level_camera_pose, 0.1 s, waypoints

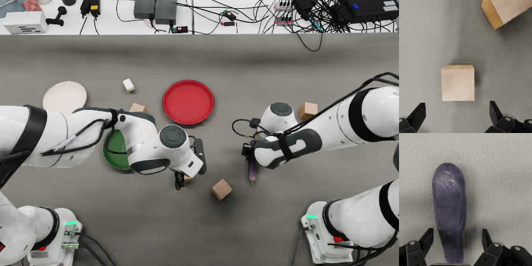R 264 1024 316, -3 98 -18, 98 0 -19, 72. L -59 948 246, 0 100 0, 16 0 -99, 89. Camera 1053, 2 92 39, 100 -2 0
R566756329497598482598500481072 L485737311500600500516500401089

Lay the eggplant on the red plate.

R565757330496598481598500482050
